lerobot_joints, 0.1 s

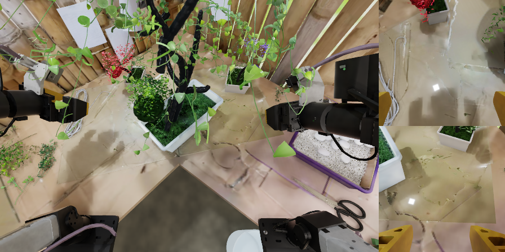R joints 11 61 57 -46 -3 -1, 286 -242 221, 62 18 -77, 25 -97 -3, 50. L joints 18 71 61 -45 27 29, 322 336 213, 62 -27 -73, -35 -93 4, 94. Camera 54 -6 566, 48 1 -88, 1 -100 -1
{"right_j1.pos": 11.2, "right_j2.pos": 60.7, "right_j3.pos": 56.8, "right_j4.pos": -46.3, "right_j5.pos": -3.2, "right_j6.pos": -1.4, "right_grip.pos": 53, "left_j1.pos": 17.9, "left_j2.pos": 71.5, "left_j3.pos": 60.8, "left_j4.pos": -44.8, "left_j5.pos": 27.2, "left_j6.pos": 29.2, "left_grip.pos": 100}

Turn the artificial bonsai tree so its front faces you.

{"right_j1.pos": 17.6, "right_j2.pos": 59.3, "right_j3.pos": 47.7, "right_j4.pos": -35.3, "right_j5.pos": -0.8, "right_j6.pos": 1.6, "right_grip.pos": 39, "left_j1.pos": 19.0, "left_j2.pos": 75.3, "left_j3.pos": 54.4, "left_j4.pos": -35.2, "left_j5.pos": 37.0, "left_j6.pos": 35.5, "left_grip.pos": 100}
